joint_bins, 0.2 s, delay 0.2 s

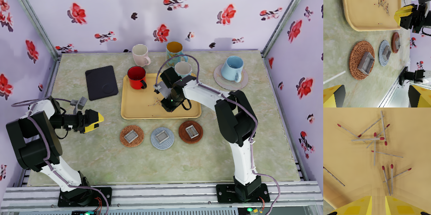R joints 34 121 90 -41 -3 -10, 383 -30 47, 22 22 -95, 70 -71 -1, 14. L joints 23 98 57 -67 60 31, 269 262 117, 19 -86 -47, -6 -49 87, 68. Camera -158 16 955, 51 -1 -86, -2 -100 0

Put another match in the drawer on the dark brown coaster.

128 136 138 127 126 123 40 128 128 128 128 128 128 185
